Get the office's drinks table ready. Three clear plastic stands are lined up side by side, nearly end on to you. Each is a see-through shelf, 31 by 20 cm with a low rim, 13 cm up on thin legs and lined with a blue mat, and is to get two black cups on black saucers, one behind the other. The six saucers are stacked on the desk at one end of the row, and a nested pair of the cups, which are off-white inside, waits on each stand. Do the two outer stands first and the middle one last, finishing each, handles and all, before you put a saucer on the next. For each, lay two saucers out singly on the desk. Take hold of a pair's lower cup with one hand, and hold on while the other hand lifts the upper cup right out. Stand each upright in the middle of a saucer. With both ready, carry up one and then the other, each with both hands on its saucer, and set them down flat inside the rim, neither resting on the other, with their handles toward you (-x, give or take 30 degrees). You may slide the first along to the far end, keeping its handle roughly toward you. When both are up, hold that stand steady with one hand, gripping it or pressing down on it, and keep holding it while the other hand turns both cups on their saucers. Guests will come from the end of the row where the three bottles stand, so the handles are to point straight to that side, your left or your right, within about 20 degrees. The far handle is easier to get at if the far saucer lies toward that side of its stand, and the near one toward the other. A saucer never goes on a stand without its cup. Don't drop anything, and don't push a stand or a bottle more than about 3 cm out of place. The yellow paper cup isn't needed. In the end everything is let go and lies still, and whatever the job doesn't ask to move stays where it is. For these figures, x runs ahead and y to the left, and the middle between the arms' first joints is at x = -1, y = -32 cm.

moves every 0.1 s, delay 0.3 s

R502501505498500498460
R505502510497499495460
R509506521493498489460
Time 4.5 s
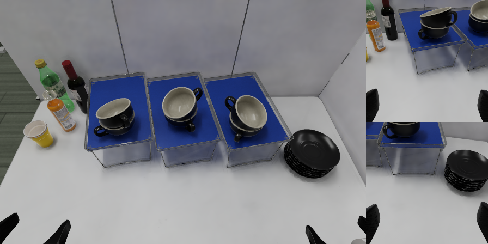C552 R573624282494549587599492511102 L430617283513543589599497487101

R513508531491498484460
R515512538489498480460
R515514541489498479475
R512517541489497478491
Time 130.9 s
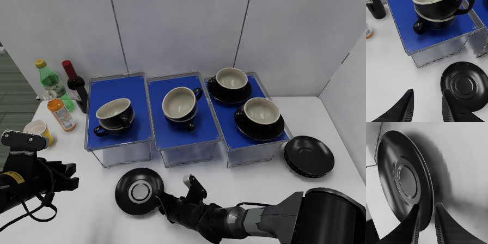C552 R482671309439568540557573462015 L433620312513574566598501480028

R506501496
R505501497
R505501497
R505501497
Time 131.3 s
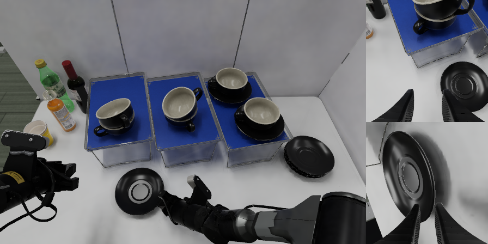C552 R483669308439568540557573461015 L433620312513574566598501480028

R504501497
R502501498
hold
hold
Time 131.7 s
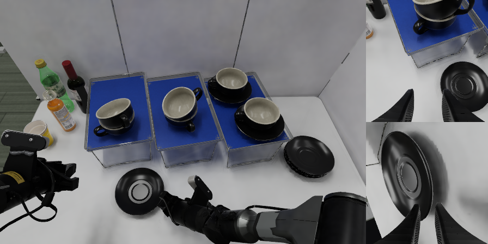C552 R484669308439569539557572462015 L433620312513574566598501480028

hold
R507500503500503501500
R514500505500505501500
R526499511500511501500
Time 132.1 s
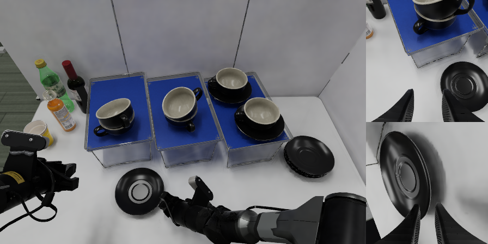C552 R484669308440569539558572461015 L433620312513574566598501480028

R535497516500515502500
R537496519500516502500
R539496520500517502500
R540496520501518502500
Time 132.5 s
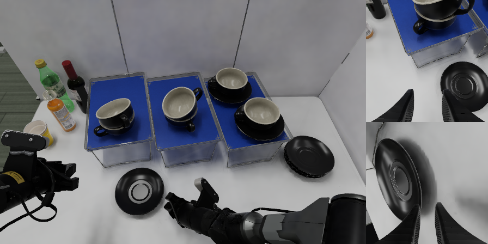C552 R491670308444571543555571456015 L433620312513574566598501480028

R540496519501518501500
R542497519501519501500
R543496519501519501500
R542497518501518501500
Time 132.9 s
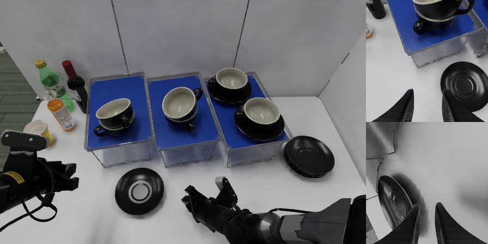C552 R504669312452571551546570446015 L433620312513574566598501480028

R543496518502518501500
R544496517502519501500
R542496516502518500500
R543496516501519500500
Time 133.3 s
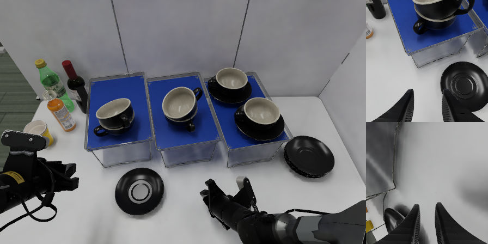C552 R518669316463571559534570437015 L433620312513574566598501480028

R545497516501520500500
R542497515501518500500
R543497514502519500500
R545496514502519499500
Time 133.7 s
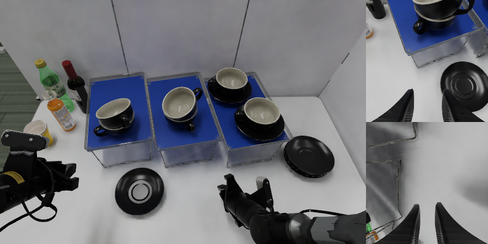C552 R531668320475572565521570431015 L433620312513574566598501480028

R543496513502518499500
R544496512502518499500
R545497512501519499500
R542497511501518499500
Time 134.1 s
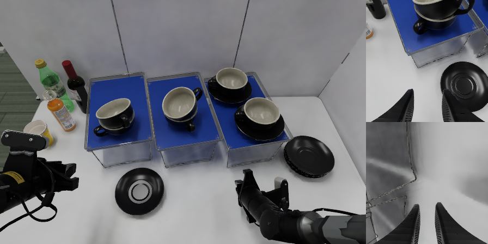C552 R545668323488572569507570429015 L433620312513574566598501480028

R544496510501519498500
R546496510502519498500
R542496510502518498500
R543495510502518499500
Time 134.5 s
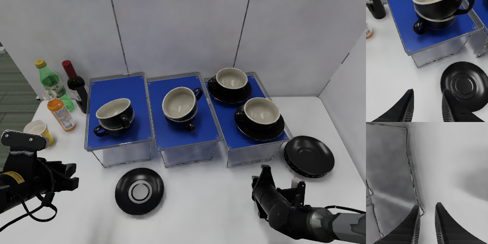C552 R557667325502572569493569428015 L433620312513574566598501480028

R545495510501519499500
R541494510502518499500
R538493510502517499500
R534493510502515499500
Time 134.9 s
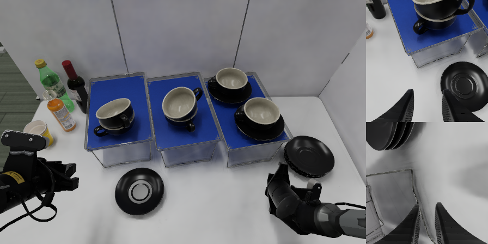C552 R571667326516572567480569430015 L433620312513574566598501480028

R531494510502514498500
R527494509502512498500
R522496507502509498500
R520497506501508498500
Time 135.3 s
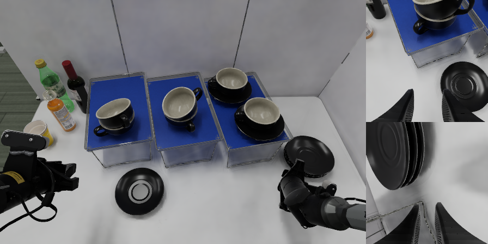C552 R581666328527572564469569435015 L433620312513574566598501480028

R517498506501507498500
R515498506501506498500
R515498505501506498500
R515498505501506499500
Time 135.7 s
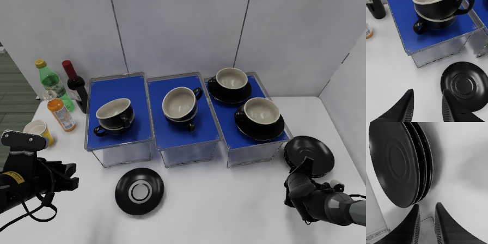C552 R587665328532572562464570438015 L433620312513574566598501480028

R514498505501506499500
R511498505501504498500
R508499505501503498500
R507499504
